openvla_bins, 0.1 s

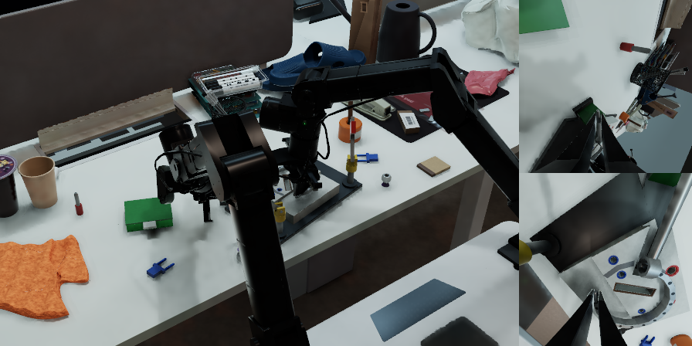R 80 40 1390, -8 81 58, -29 -57 77, 7. L -94 22 1409, 19 12 98, -7 -99 14, 7. Camera 918, 0 -80 -60

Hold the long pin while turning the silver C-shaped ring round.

129 128 128 128 121 122 0 128 128 128 128 128 128 0
